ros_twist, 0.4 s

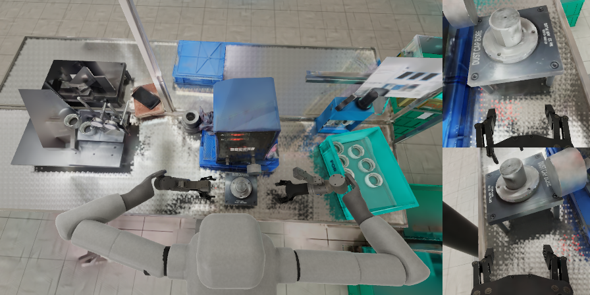R 272 -219 113, -4 85 -53, 95 -13 -28, 71. L 288 78 77, 6 -77 -64, -99 2 -12, 72. Camera 77 26 1145, 37 2 -93, 3 -100 -1

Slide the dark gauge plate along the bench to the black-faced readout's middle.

finished: true
